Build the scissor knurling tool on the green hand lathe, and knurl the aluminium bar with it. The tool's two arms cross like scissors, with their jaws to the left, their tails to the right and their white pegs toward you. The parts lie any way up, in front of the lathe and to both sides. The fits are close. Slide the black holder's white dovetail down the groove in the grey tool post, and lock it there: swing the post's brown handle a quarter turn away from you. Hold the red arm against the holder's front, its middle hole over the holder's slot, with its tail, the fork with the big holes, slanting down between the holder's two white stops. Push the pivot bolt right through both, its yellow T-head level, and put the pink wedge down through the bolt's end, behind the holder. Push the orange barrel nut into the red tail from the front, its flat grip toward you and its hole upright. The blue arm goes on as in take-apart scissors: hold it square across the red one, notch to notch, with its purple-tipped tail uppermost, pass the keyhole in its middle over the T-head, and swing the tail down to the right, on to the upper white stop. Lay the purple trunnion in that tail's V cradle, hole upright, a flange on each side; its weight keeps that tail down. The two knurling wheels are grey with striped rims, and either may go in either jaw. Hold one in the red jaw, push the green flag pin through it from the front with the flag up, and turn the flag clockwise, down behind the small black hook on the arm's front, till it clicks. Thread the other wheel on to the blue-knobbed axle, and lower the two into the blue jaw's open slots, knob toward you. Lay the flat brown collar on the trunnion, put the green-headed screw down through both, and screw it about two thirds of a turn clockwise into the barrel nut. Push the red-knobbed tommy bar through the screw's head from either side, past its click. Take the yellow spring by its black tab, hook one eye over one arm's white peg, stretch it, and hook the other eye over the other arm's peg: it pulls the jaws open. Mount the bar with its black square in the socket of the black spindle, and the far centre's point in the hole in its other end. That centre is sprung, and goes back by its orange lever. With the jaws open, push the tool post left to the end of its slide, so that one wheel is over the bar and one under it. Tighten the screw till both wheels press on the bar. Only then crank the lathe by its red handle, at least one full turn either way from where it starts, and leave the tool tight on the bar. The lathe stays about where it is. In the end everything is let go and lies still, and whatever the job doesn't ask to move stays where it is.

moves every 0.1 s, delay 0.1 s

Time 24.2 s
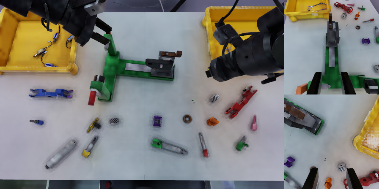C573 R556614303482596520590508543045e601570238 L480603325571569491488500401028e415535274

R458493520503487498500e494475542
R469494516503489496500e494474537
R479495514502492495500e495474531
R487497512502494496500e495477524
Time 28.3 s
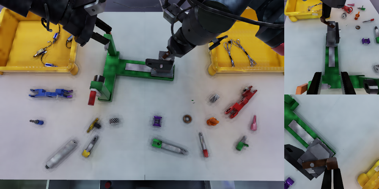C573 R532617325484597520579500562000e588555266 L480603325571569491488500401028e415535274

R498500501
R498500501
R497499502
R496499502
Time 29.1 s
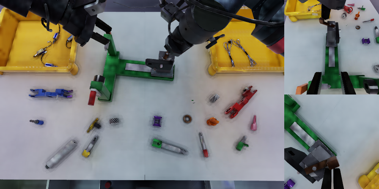C573 R531617325484597520579500562000e586555267 L480603325571569491488500401028e415535274

R497500501
R498500501
hold
hold
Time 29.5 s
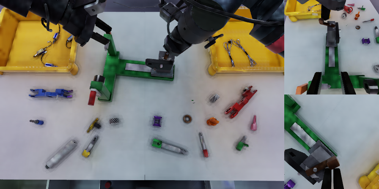C573 R530617326484597520579500562000e586555267 L480603325571569491488500401028e415535274

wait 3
R498499500
R497499501
R497500501
R498500500
R498500500
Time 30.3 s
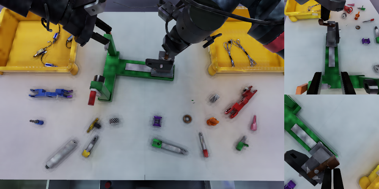C573 R529617326484597521579500562000e585555268 L480603325571569491488500401028e415535274

hold
R498500500
R498500500
R498500500
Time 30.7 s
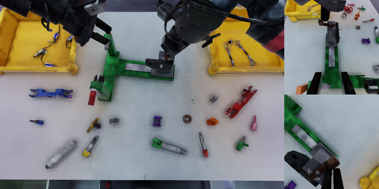C573 R528617326484597521578499562000e584555268 L480603325571569491488500401028e415535274

R498500500
R497500500
R497500499
R497500499
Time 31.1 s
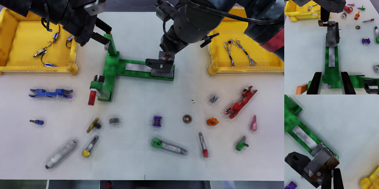C573 R527617326484597521579499562000e584555268 L480603325571569491488500401028e415535274

R497500500
R497500500
R497499500
R498499501
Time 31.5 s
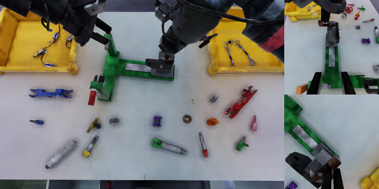C573 R527618326485597520579499562000e583555268 L480603325571569491488500401028e415535274

R498499501
R498499501
R498499501
R498499501
R498499501
R498499501
R500487499500499501530
R502475497500499501530
R503482498501500500520
R502495499
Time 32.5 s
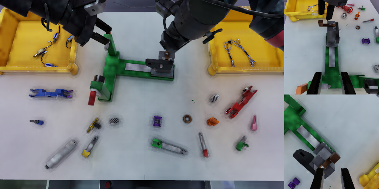C573 R527611325484596521578500562029e585554269 L480603325571569491488500401028e415535274

hold
R502501499
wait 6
R508490498
R515481496
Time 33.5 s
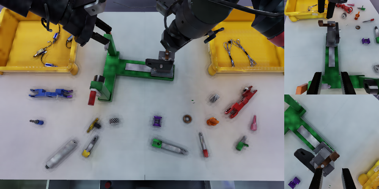C573 R528610324484597520578499563029e586553268 L480603325571569491488500401028e415535274

R511486499
R503496500
hold
hold
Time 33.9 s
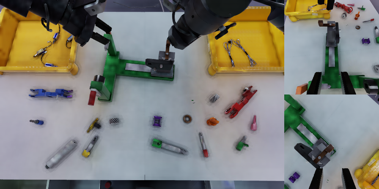C573 R531606324484597521578499562029e589552267 L480603325571569491488500401028e415535274

hold
R502503498499502501500e501502498
R509510494497508502500e505507493
R520519488494516503500e511512486
R530527482492523504500e517517478
R539533476490529504500e521520470
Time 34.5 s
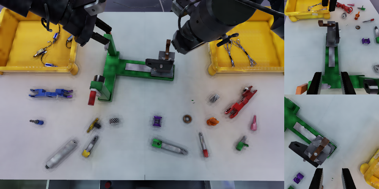C573 R538613319484597517590508543029e594556261 L480603325571569491488500401028e415535274

R547536470489533504500e523520463
R553537464489536503500e525518458
R557537459489538501500e524515454
R558534455489538499500e522511453
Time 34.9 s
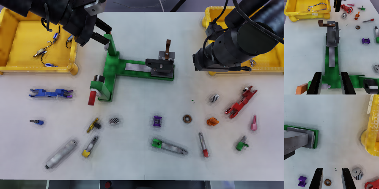C573 R560628305486599509598515488029e603563245 L480603325571569491488500401028e415535274

R557529453490536497500e520506454
R555524453491534496500e518501456
R549519456492530495500e515498461
R541513462494524495500e511496467
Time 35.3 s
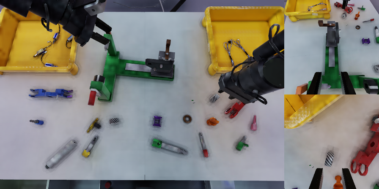C573 R582639286494600500580505440029e610564228 L480603325571569491488500401028e415535274

R530508471496517496500e508496475
R519505483498510498500e505497485
R507502494499504499500e502499495
hold
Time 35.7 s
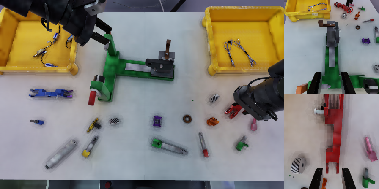C573 R590641278497600497568500427029e613563220 L480603325571569491488500401028e415535274

hold
hold
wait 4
R500502500500500500515
R499504499500500500515
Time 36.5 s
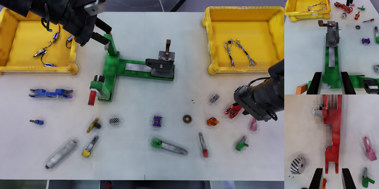C573 R591641278497600497568499427036e613563220 L480603325571569491488500401028e415535274

R497504499501501500508
R497505499
R498507498
R499508498
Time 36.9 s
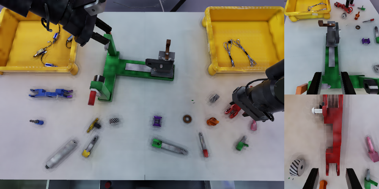C573 R590643278498600498568500426044e612564220 L480603325571569491488500401029e415535274

R499508498
R499507499
R499506499
R499506500
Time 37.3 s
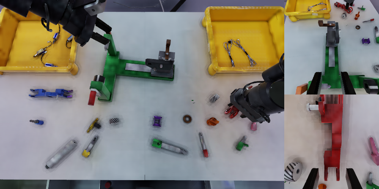C573 R590646277498600497568500426044e611565220 L480603325571569491488500401029e415535274

R499505500
R500504500
R500504501
R499504501
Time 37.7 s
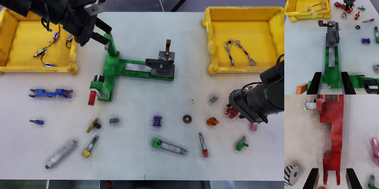C573 R590648277498600497568500426044e611566220 L480603325571569491488500401029e415535274

R499503500
R499503500
R499503500
R499503500
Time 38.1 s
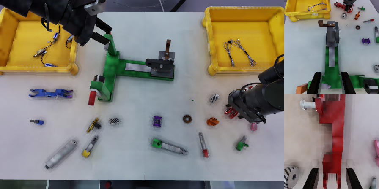C573 R590649277498600497568500426044e610567220 L480603325571569491488500401029e415535274

R500503500
R500503500
R499502500
R499502500
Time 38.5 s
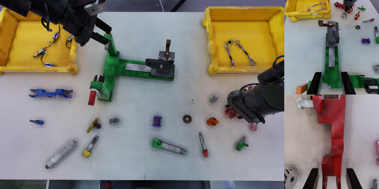C573 R590650277498600497568500426044e610567220 L480603325571569491488500401029e415535274

R499503501
R499503501
R499502500
R500502500
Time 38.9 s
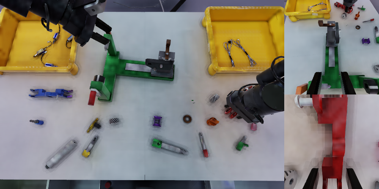C573 R589651277498600497568500426044e609567220 L480603325571569491488500401029e415535274

hold
hold
hold
hold
R499500500500500500460
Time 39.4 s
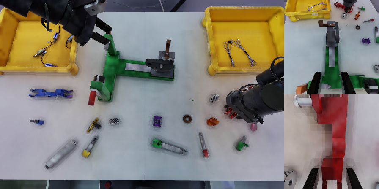C573 R590651277497600498568500426044e609568220 L480603325571569491488500401029e415535274

R499500500500500500460
R500500500500500500471
R500500500500500500473
R500500500500500500473
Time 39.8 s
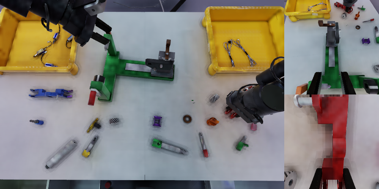C573 R589651277498600498568500426028e609567220 L480603325571569491488500401029e415535274

R500500500500500500473
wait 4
R503499502501498499490e501498500
R513496508506494496490e506494497
R525491516512489492490e513486492
R532485519516483488490e518479489
R531477523518476486490e521473487
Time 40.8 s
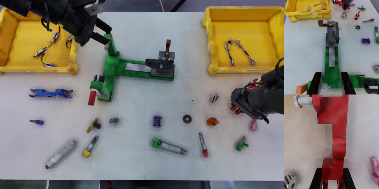C573 R596649283505599511577503436028e613563218 L480603325571569491488500401029e415535274

R523470524519470485490e522468487
R510463524520465486490e521463488
R493462516518461487490e520460489
R477463508516458488490e517458492
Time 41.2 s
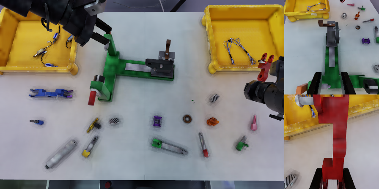C573 R602632295510587549599496487028e622548213 L480603325571569491488500401029e415535274

R463467497512457491490e514459496
R454473486509459494490e510461499
R452478478507463496490e507466502
R456484474504469498490e505472503
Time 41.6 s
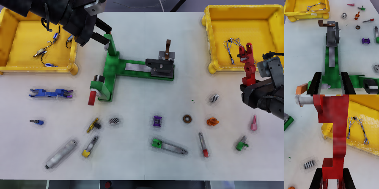C573 R585621293487578561591485539028e627534212 L480603325571569491488500401029e415535274

R466489476502476499490e503479504
R480494484501486499490e501487502
R493498493500495500490e500495501
R499499498
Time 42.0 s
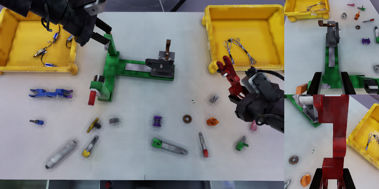C573 R573616285470576558576482563028e628526213 L480603325571569491488500401029e415535274

hold
hold
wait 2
R499500501e500502500
R496500506502500502490e499506500
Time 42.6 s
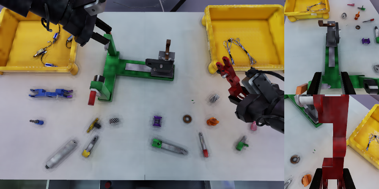C573 R573616285470576557575482563028e628526213 L480603325571569491488500401029e415535274

R490499512505499505490e499512501
R483498516507498507490e498518502
R476498520508496509490e496523504
R468498521508494510490e494528507
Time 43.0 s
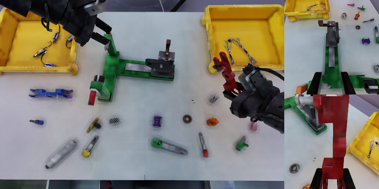C573 R566616291460567562575485564028e627533215 L480603325571569491488500401029e415535274

R459497521508492512490e492532511
R448497519508488513490e489535516
R438499514508484513490e485537522
R428499507507481513490e481537529
